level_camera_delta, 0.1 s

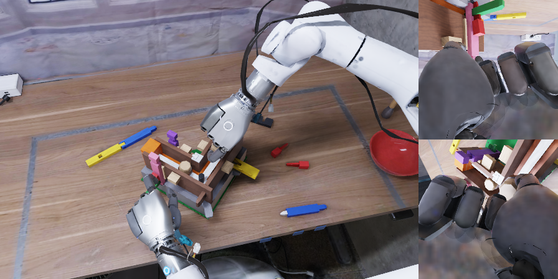R 21 683 444, -27 92 29, 74 0 68, 28, tips -31 -139 247, -31 -179 250, -8 -135 151, 11 -139 143, 32 -146 135. L -113 725 356, 1 61 79, -80 -47 37, 25, tips -21 150 239, -20 182 240, 0 141 147, 18 144 139, 35 150 128. Camera 883, 0 83 56, 100 0 0

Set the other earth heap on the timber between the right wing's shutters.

R497505502501499497472t500501500i500500500m500500500 L500500500500500500499t500500500i500500500r500500500
